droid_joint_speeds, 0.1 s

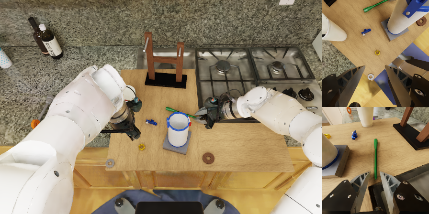R joints 32 -52 -67 -81 94 -7 42, 524 -121 29, 24 69 -69, 94 -33 0, 27. L joints -82 -91 84 -107 -125 39 -48, 370 140 169, 9 -10 -99, -71 -71 1, 49. Camera -3 -2 877, 57 4 -82, 3 -100 -3

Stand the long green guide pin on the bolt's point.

[-0.03, -0.02, 0.01, 0.03, 0.00, -0.01, 0.01, 0.69, 0.00, 0.00, 0.00, 0.00, 0.00, 0.00, 0.00, 0.41]
